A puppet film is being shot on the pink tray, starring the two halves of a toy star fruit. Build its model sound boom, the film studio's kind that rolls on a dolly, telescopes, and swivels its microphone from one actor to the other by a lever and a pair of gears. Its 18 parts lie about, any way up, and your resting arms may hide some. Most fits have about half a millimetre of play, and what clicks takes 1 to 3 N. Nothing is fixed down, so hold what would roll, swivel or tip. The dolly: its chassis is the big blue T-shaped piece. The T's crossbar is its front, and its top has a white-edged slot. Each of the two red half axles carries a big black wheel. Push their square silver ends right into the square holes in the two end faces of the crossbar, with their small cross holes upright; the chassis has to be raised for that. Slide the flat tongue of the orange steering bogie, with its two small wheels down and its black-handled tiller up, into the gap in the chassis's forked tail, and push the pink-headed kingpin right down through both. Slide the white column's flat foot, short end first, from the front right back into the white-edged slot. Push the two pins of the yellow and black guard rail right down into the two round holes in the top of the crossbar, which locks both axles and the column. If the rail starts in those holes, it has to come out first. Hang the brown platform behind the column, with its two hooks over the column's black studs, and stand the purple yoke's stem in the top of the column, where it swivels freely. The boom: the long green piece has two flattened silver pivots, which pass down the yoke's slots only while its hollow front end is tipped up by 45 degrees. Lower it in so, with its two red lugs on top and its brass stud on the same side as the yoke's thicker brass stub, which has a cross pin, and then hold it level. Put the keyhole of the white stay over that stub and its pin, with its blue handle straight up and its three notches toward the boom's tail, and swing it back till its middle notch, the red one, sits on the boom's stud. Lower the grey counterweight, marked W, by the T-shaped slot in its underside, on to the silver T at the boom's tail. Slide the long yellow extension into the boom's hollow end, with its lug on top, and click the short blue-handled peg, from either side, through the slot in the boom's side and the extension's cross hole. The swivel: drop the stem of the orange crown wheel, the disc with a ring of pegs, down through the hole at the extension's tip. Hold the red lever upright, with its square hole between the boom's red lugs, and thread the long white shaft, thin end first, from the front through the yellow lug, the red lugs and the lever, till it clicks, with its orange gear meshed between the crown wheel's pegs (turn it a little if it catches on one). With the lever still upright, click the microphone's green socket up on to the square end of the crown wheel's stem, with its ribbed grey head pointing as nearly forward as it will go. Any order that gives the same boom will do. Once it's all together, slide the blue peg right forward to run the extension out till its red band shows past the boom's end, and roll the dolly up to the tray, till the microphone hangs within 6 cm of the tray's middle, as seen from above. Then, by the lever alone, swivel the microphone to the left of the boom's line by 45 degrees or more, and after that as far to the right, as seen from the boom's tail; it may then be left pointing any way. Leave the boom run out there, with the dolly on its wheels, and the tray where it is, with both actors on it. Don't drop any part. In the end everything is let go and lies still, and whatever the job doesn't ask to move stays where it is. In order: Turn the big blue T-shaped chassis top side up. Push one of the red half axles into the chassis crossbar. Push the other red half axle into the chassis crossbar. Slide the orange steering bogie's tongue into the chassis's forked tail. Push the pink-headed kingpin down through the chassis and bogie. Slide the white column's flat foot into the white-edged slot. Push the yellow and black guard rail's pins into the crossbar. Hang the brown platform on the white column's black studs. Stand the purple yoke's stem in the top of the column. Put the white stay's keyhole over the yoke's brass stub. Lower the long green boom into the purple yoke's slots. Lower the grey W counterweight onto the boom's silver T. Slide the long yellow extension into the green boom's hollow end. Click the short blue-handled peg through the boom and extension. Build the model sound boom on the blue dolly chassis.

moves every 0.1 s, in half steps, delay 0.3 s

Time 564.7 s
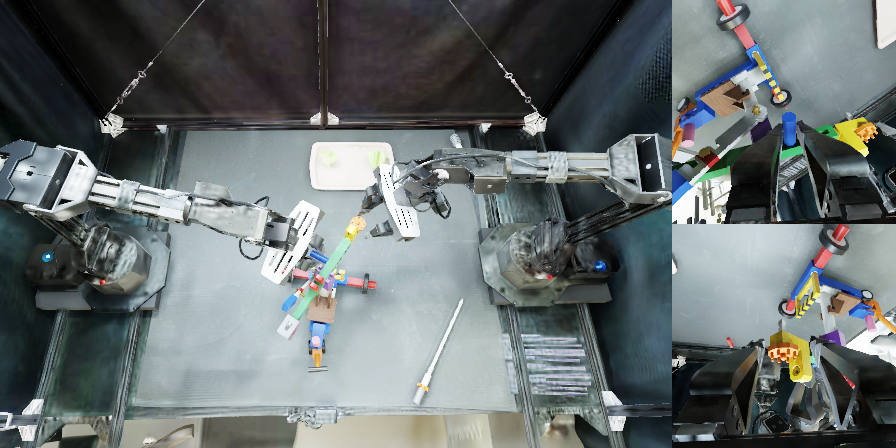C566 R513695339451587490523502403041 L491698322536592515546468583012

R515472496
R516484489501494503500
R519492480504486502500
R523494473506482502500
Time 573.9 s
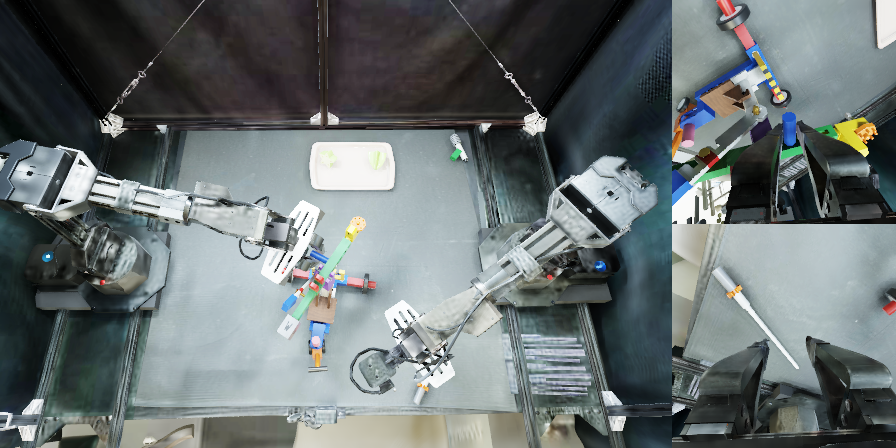C566 R539714282509599506447500585032 L491698322536592515546468583012

R506514472502482496500
R508516471502480494500
R506512476502484494500
R508512477502484496500
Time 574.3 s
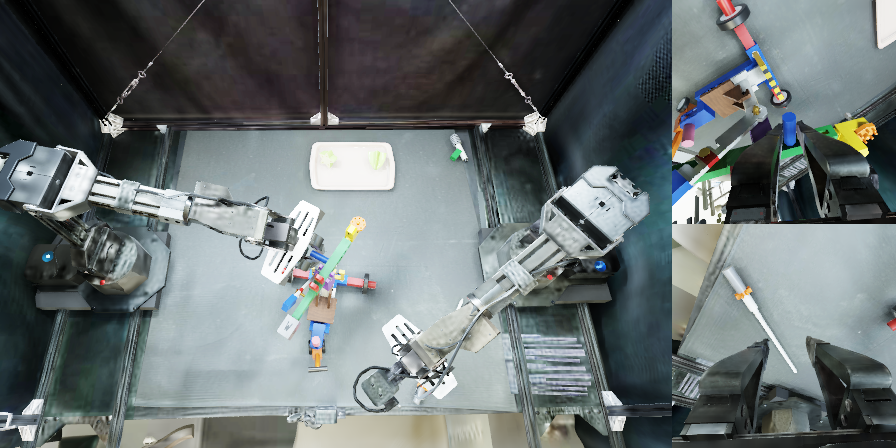C566 R540717278511599509438500579032 L491698322536592515546468583012

R507512475502484496500
R508514471502482496500
R506512470502482496500
R507512475502484496500
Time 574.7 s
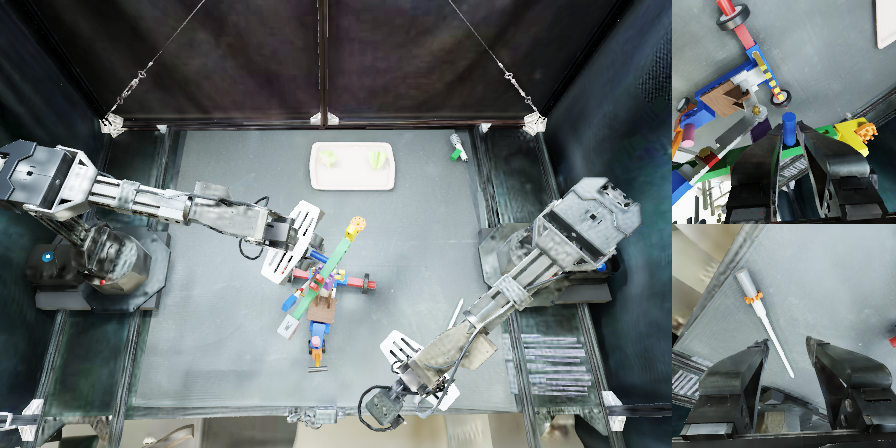C566 R540720274512599511430500571032 L491698322536592515546468583012

R507510475502484496500
R505508478501486498500
R505508478501488498500
R507508479501488498500
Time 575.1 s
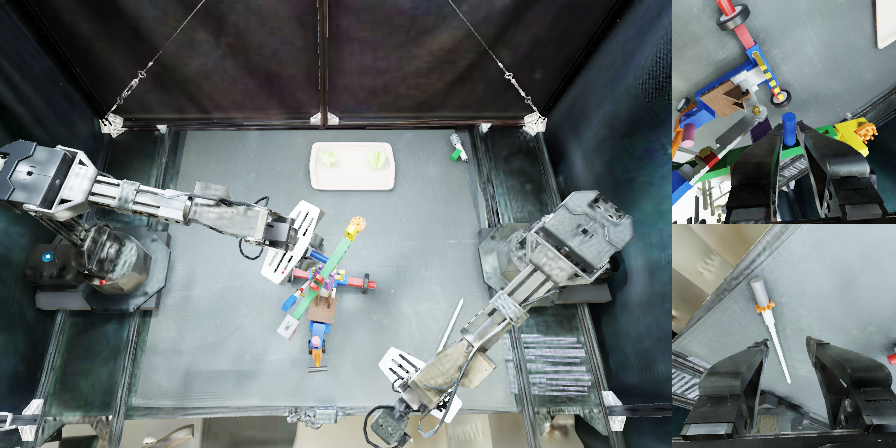C566 R541723269513598514422501563032 L491698322536592515546468583012

R506506481501488498500
R507504483499490497500
R506502487499492497500
R506504487501492498500
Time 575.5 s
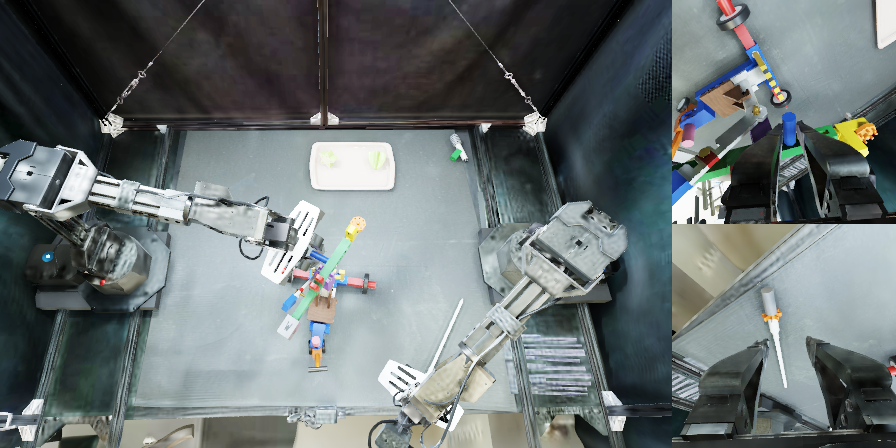C566 R541726265513598516418502557032 L491698322536592515546468583012

R505502489
R507500490
R504500491
R506502492499498497500
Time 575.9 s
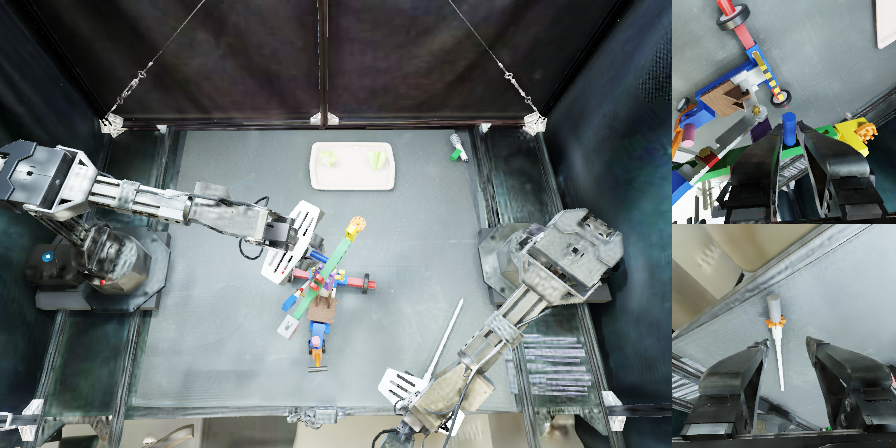C566 R541727263513598517415502552032 L491698322536592515546468583012

R504502491
R505502489
R507502490
R508504492
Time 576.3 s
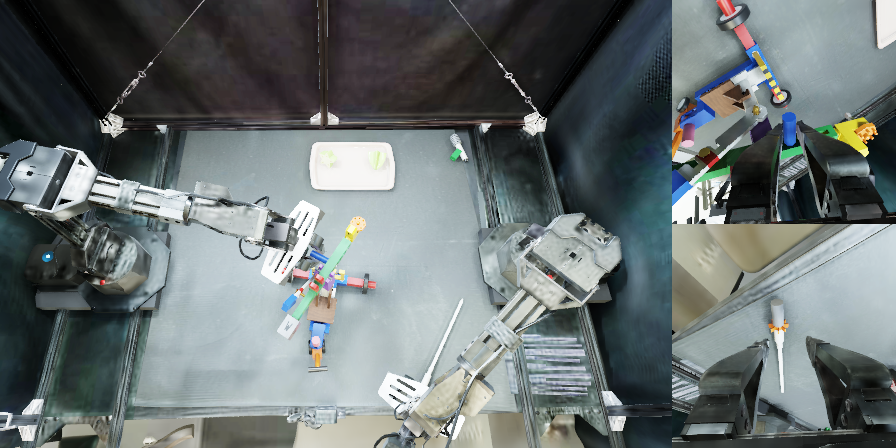C566 R542728262513597518414502551032 L491698322536592515546468583012

R507502490
R507502490
R505502489497500501500
R505500489
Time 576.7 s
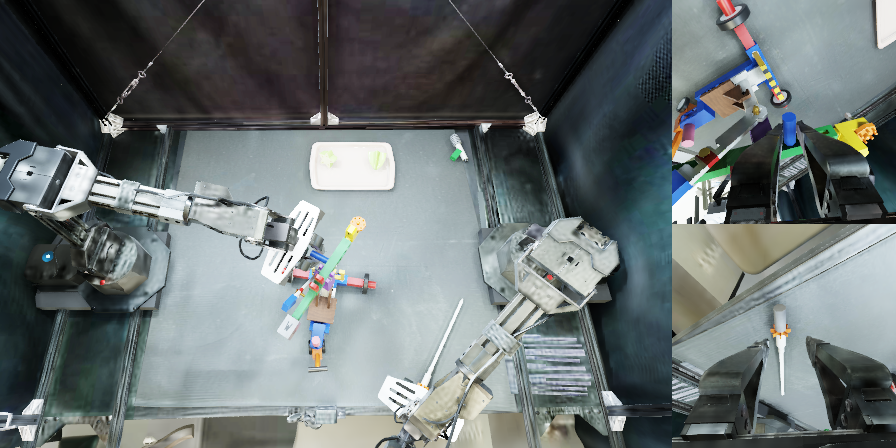C566 R542730261514597518414503550032 L491698322536592515546468583012

R505496493
R506494496
R505494498
R503494497
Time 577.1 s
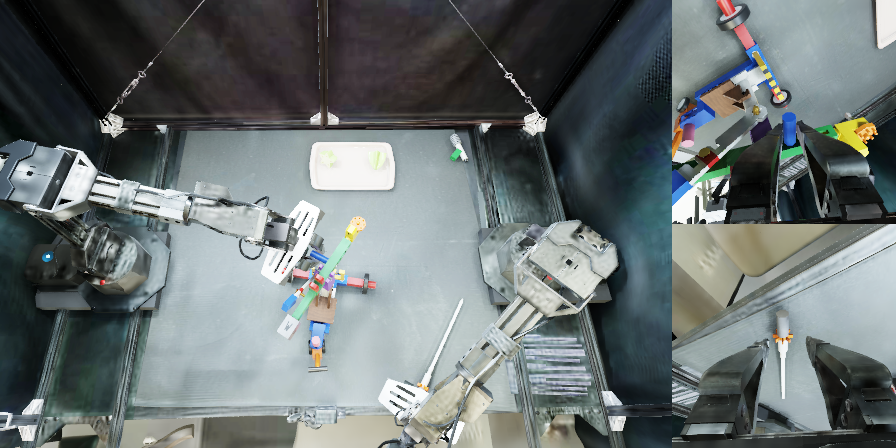C566 R542731260513597518413503549032 L491698322536592515546468583012

R504494495
R503494497
R503494499
R502494501
R502496501
R500494500
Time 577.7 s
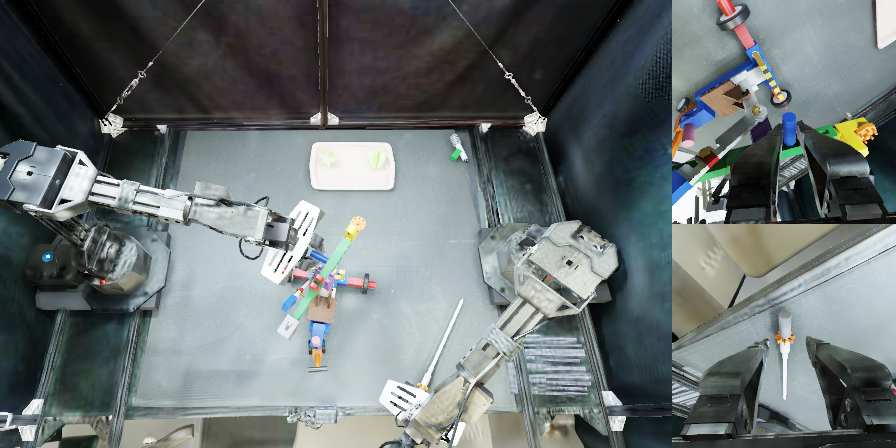C566 R543732259514598517413503550032 L491698322536592515546468583012

R500496500
hold
hold
hold
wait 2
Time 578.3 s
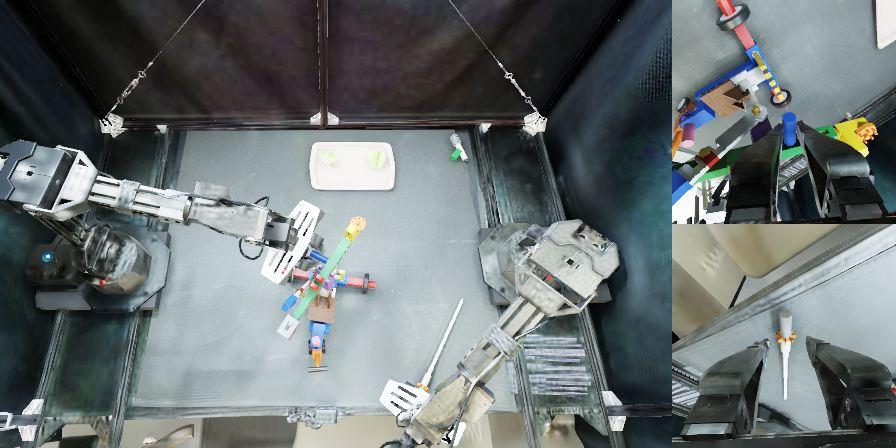C566 R543731259513598517413503550032 L491698322536592515546468583012

hold
R503510503
R505518504503498499500
R502524505
R504526506
R504530506
R506530507
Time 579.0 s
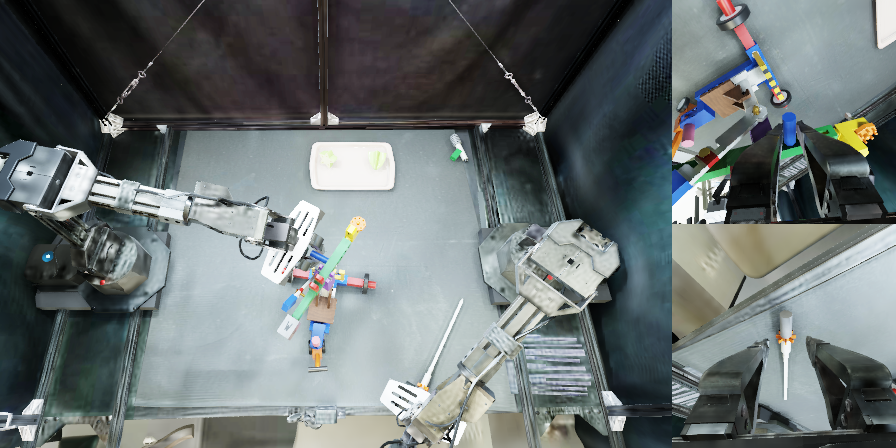C566 R543731259513598517413503550032 L491698322536592515546468583012

R504532506
R503532508504500500500
R504530506
R506524507
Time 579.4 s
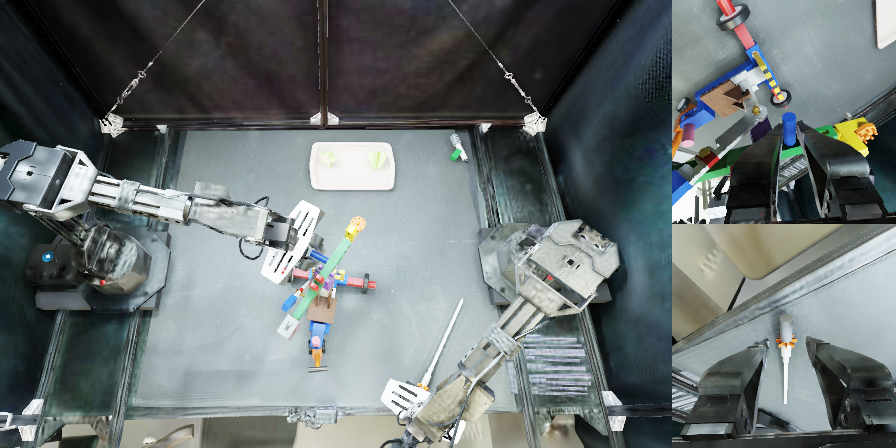C566 R543734260513598516413503550032 L491698322536592515546468583012

R504526506
R505528509
R503528508
R505528509
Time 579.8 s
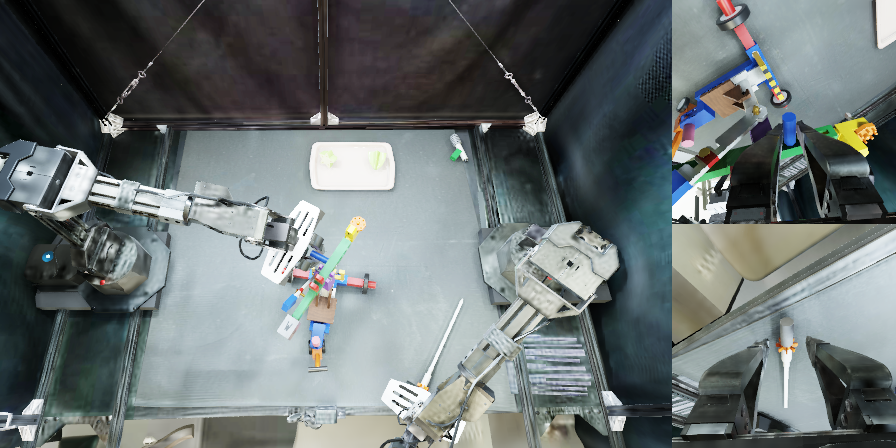C566 R543736260512598517413502550032 L491698322536592515546468583012

R503528508
R505528509
R505528509
R503528508
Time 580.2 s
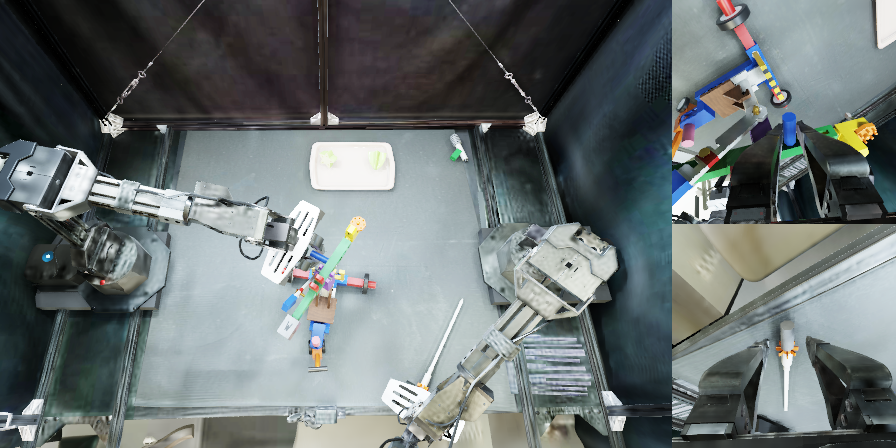C566 R544738260512598517413502550032 L491698322536592515546468583012

R505528509
R503526508
R503522508
R503518508
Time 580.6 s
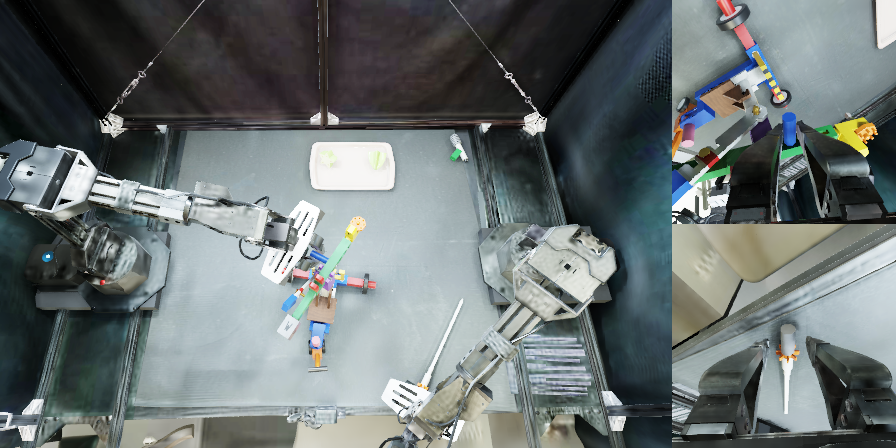C566 R544739260512598517413502550032 L491698322536592515546468583012

R502518505
R502518505
R501516507
R502512505
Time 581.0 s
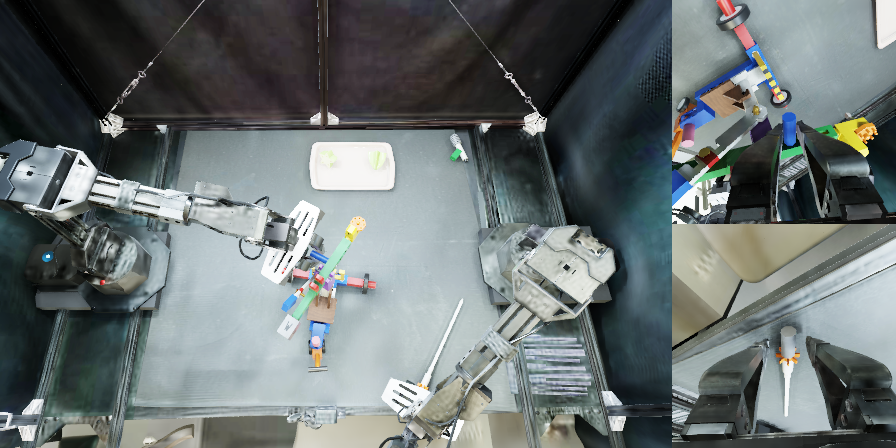C566 R544740260512598517413502550032 L491698322536592515546468583012

R501506503
R500504504
hold
hold
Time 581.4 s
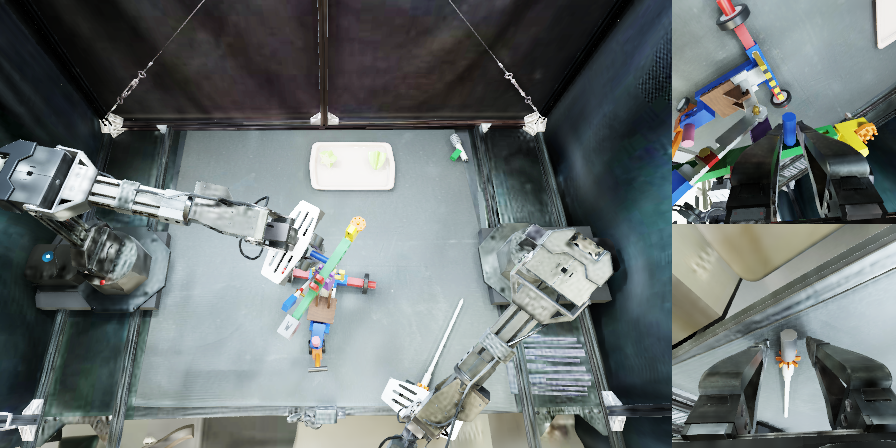C566 R544742261512598518413502550032 L491698322536592515546468583012

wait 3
R498500499500500500468
R499500497498500499468
R500500500500500500481
R499500497500500500487
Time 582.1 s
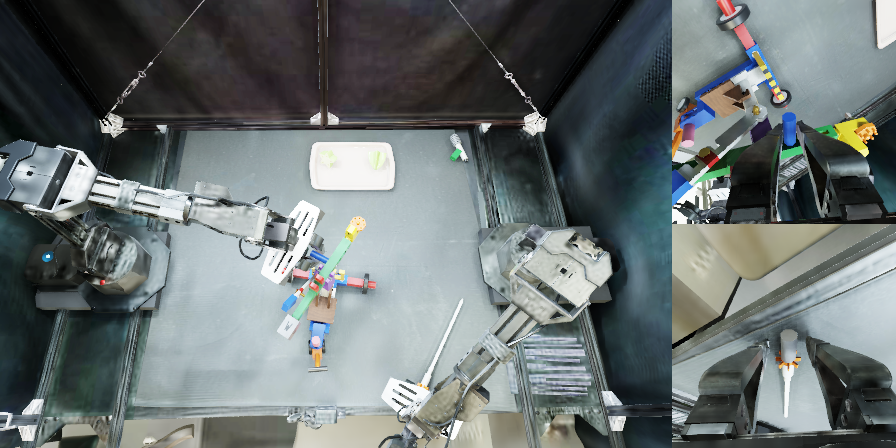C566 R545742261513597519413502550026 L491698322536592515546468583012

R499500497500500500487
R499498497500500500487
R500488500
R498476499
R499466497
R494454493
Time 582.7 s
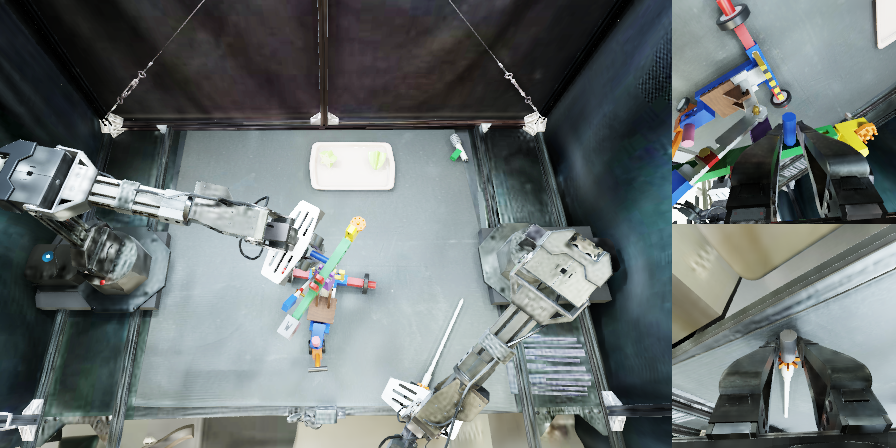C566 R545742261513597519413502550014 L491698322536592515546468583012

R493462491494500504490
R493472491494500504490
R495480491
R493482491
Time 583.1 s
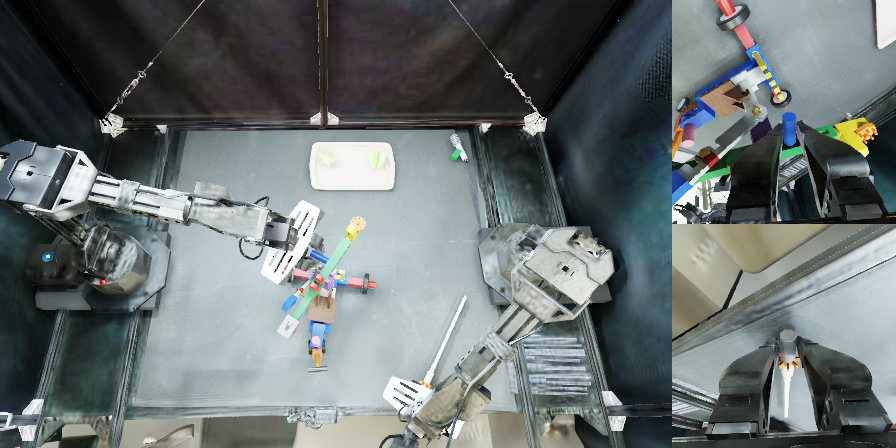C566 R546740262514597521413502550014 L491698322536592515546468583012

R494484493
R492482492
R494486493
R495492496
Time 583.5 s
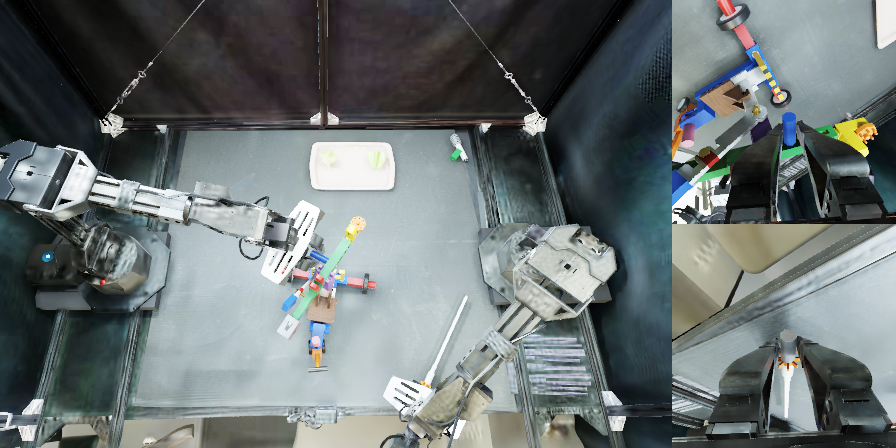C566 R545738262514597520413503550014 L491698322536592515546468583012

R496496498
hold
hold
hold
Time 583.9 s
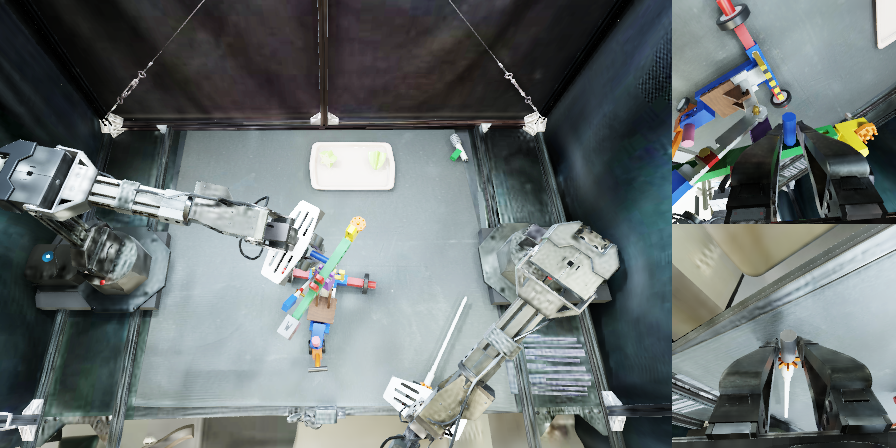C566 R545737261513597518413502550014 L491698322536592515546468583012

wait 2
R499490506
R502478510
R501470513
R502470516
R502482512
R504484517502504501490
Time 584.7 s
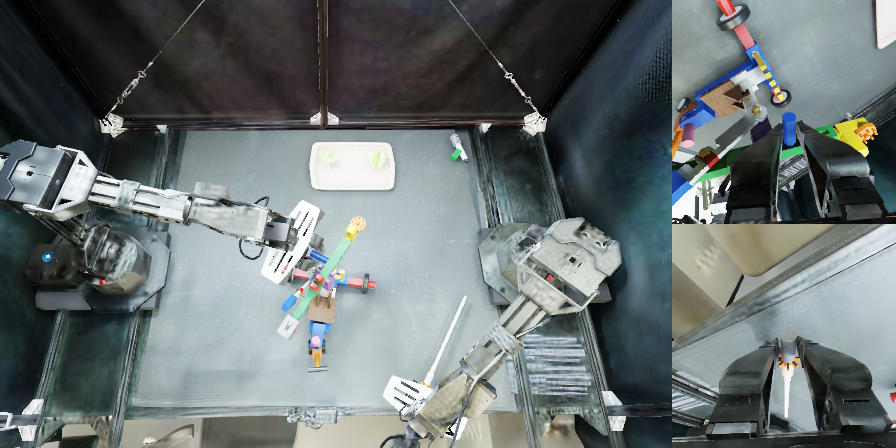C566 R544734262512598517413502550014 L491698322536592515546468583012

R504484521502510501490
R506480527502514501490
R506482531502516501490
R507482529500516500490
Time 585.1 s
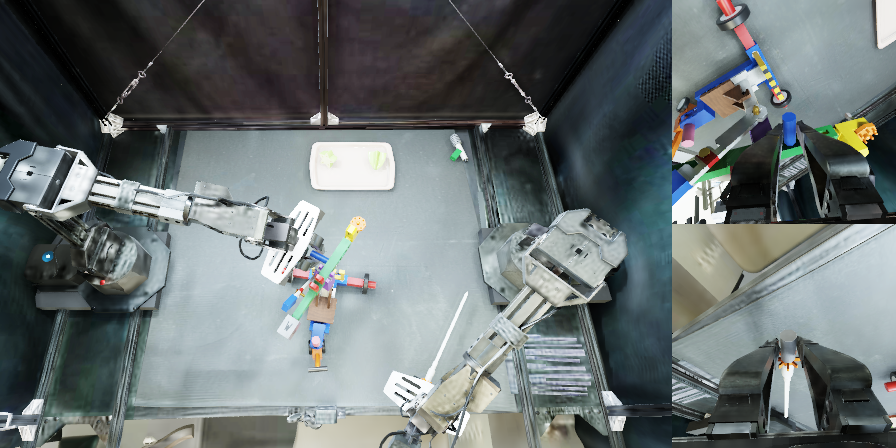C566 R544729263512598517414502551014 L491698322536592515546468583012

R507480529500516500490
R507482529500516500490
R507482529500516500490
R509484530500518500490
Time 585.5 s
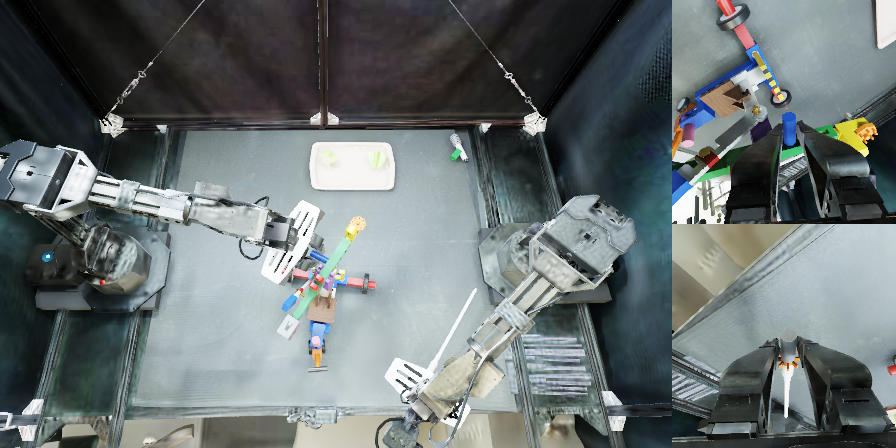C566 R544725266511598515418501557014 L491698322536592515546468583012

R509484530500518500490
R508484527500518500490
R507486525503516499490
R509488525503516499490
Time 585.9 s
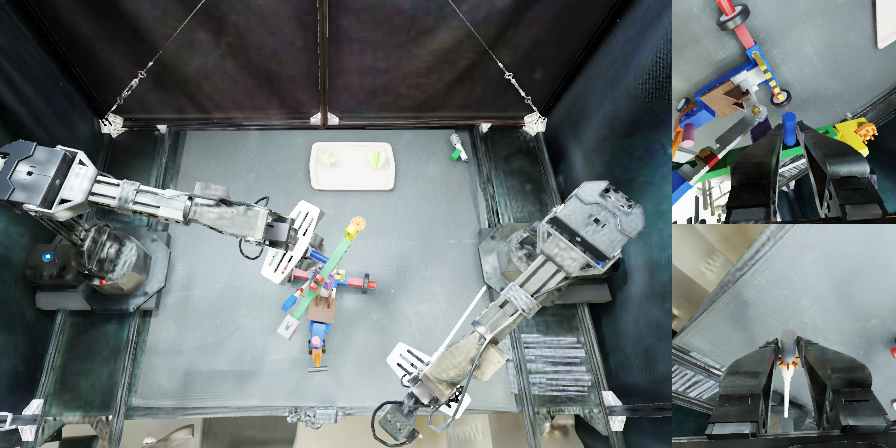C566 R543720270511599512424501564014 L491698322536592515546468583012

R508486527500516500490
R507486529499518502490
R507486529500518500490
R508486527500518500490
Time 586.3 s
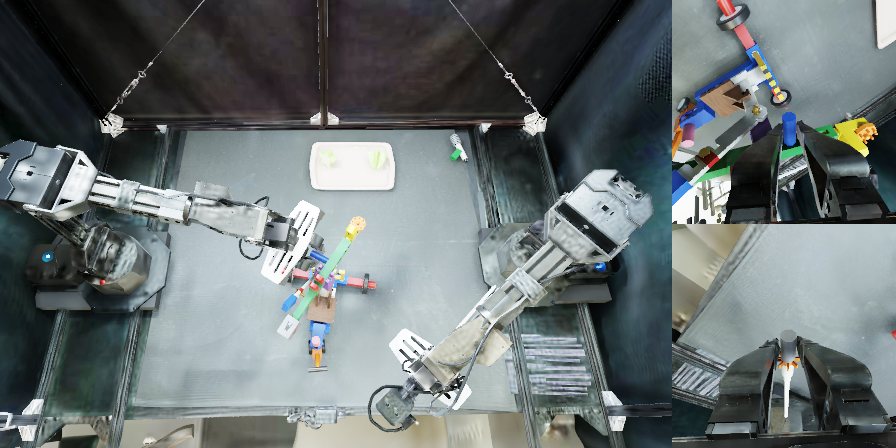C566 R544715274511599510431500572014 L491698322536592515546468583012

R508492523501514498490
R507492525500514500490
R507492525500516500490
R506488527500518500490
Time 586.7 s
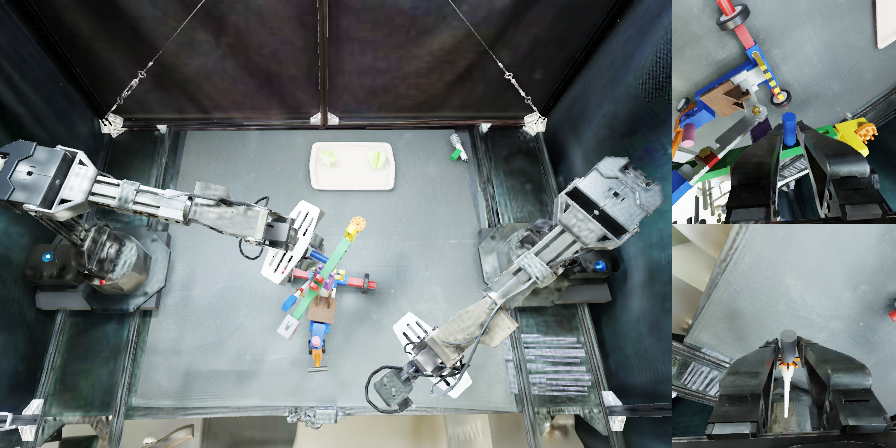C566 R543711278509599507438500579014 L491698322536592515546468583012

R506488527498518499490
R508488527498518499490
R507496520500514500490
R508496521501514498490
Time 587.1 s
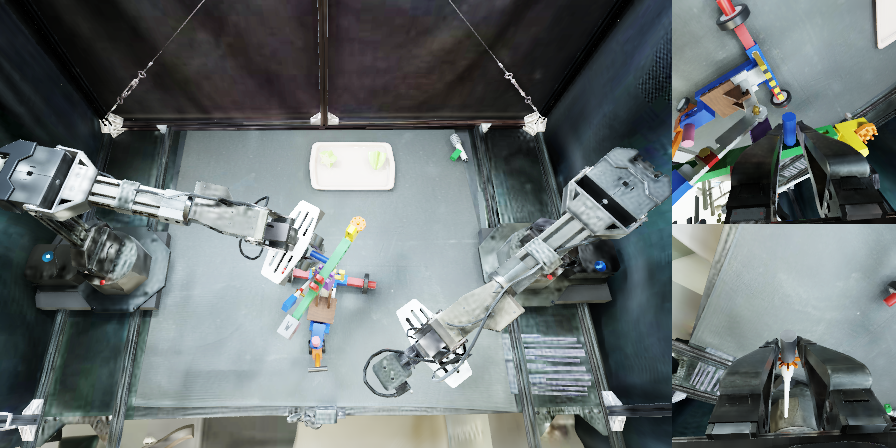C566 R543707282508600504445501583014 L491698322536592515546468583012

R508494523500516500490
R506490527498520499490
R503488528497520501490
R506490527500520500490
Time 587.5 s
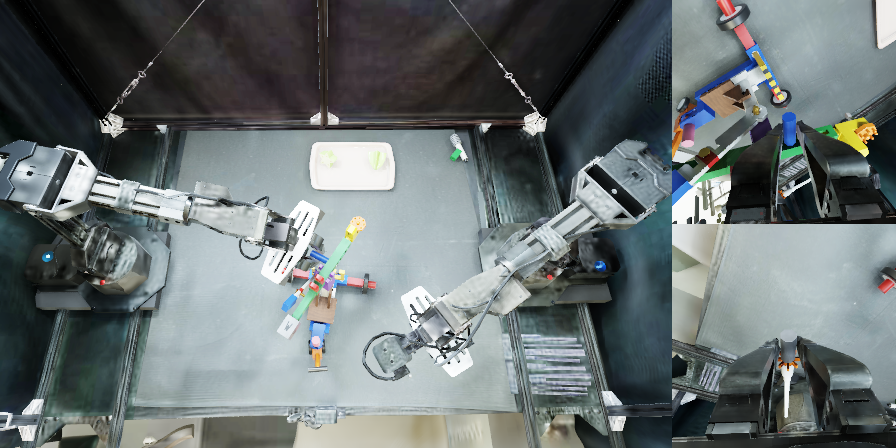C566 R544703285506600501453502588014 L491698322536592515546468583012

R505500518501512498490
R505500518501512498490
R505496519500514500490
R505492524497518501490
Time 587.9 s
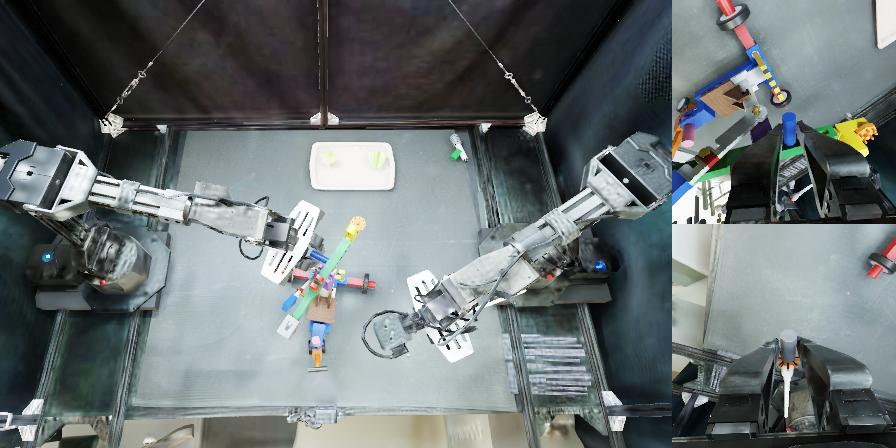C566 R543699289503600498462503593014 L491698322536592515546468583012

R504492526498520499490
R502492525498520499490
R503492523498518499490
R505492524497518501490
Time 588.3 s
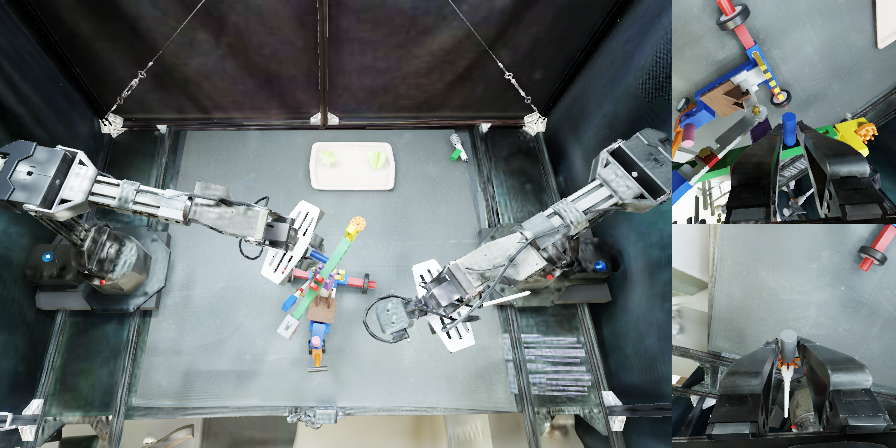C566 R544696292500600496469504595014 L491698322536592515546468583012

R505492524497520501490
R503492523497520501490
R501496522498518499490
R501496522498518499490
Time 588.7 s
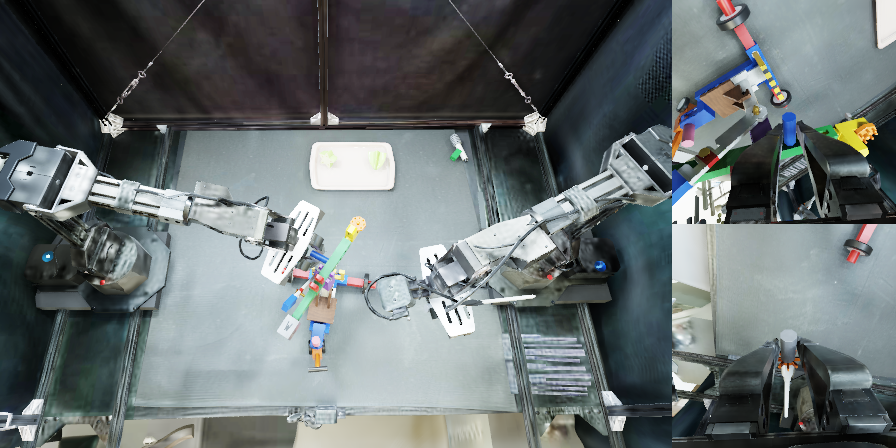C566 R543691296496600493479506598014 L491698322536592515546468583012

R501496522498518499490
R503494523498520499490
R501494522498520499490
R502498520498518499490
